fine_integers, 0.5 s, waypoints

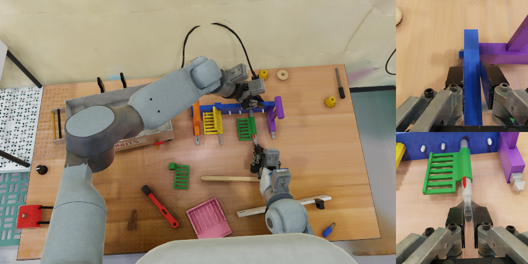R 427 -188 22, 85 5 -53, 2 -100 -6, 8. L 567 -222 52, 4 -70 -71, -100 -3 -3, 16. Camera 101 26 965, 38 -2 -92, -6 -100 0
42674,-18788,2221,-26923,217,-14936,787,56747,-22204,5230,17897,-17620,7595,1612

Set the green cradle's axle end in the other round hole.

42897,-19108,2841,-26824,300,-15244,0,55168,-22800,5125,17627,-17675,7290,0
